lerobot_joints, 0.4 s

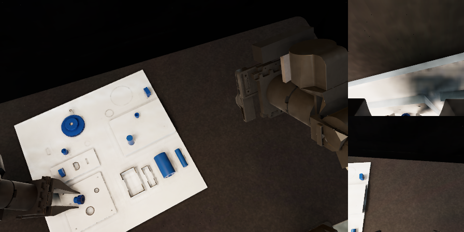R joints 1 71 70 -41 1 0, 333 -248 220, 74 0 -67, 0 -100 1, 73. L joints 9 124 87 -70 25 -55, 324 196 29, -21 -46 -86, 92 -38 -2, 30. Camera 162 16 756, 34 -16 -93, -40 -92 1
{"right_j1.pos": 0.7, "right_j2.pos": 71.1, "right_j3.pos": 70.5, "right_j4.pos": -41.1, "right_j5.pos": 0.9, "right_j6.pos": 0.0, "right_grip.pos": 99, "left_j1.pos": 8.9, "left_j2.pos": 124.5, "left_j3.pos": 87.2, "left_j4.pos": -70.4, "left_j5.pos": 24.7, "left_j6.pos": -54.9, "left_grip.pos": 41}

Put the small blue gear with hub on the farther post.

{"right_j1.pos": 0.7, "right_j2.pos": 71.1, "right_j3.pos": 70.5, "right_j4.pos": -41.1, "right_j5.pos": 0.9, "right_j6.pos": 0.0, "right_grip.pos": 99, "left_j1.pos": 8.9, "left_j2.pos": 124.5, "left_j3.pos": 87.3, "left_j4.pos": -70.6, "left_j5.pos": 24.6, "left_j6.pos": -54.9, "left_grip.pos": 0}
